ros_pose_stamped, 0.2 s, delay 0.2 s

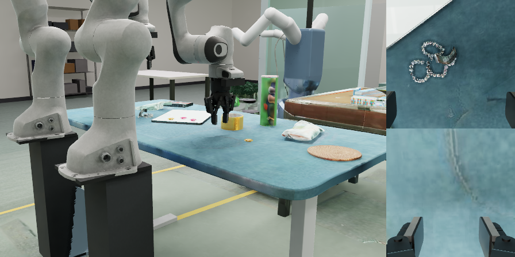R 472 -171 59, 0 0 -100, -100 3 0, 45. L 422 290 227, 0 0 -100, -100 3 0, 85. Camera -483 -1158 326, 63 75 -22, 77 -64 0
right_pose: {position: {x: 0.4722, y: -0.1712, z: 0.0586}, orientation: {x: -0.696, y: 0.718, z: 0.001, w: 0.001}}
right_gripper: {position: 0.0446}
left_pose: {position: {x: 0.4221, y: 0.2902, z: 0.2268}, orientation: {x: -0.697, y: 0.717, z: 0.000, w: 0.002}}
left_gripper: {position: 0.0847}

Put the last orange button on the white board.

right_pose: {position: {x: 0.4704, y: -0.2194, z: 0.0560}, orientation: {x: -0.697, y: 0.717, z: 0.003, w: 0.002}}
left_pose: {position: {x: 0.4220, y: 0.2902, z: 0.2266}, orientation: {x: -0.698, y: 0.716, z: -0.001, w: 0.001}}
left_gripper: {position: 0.0849}
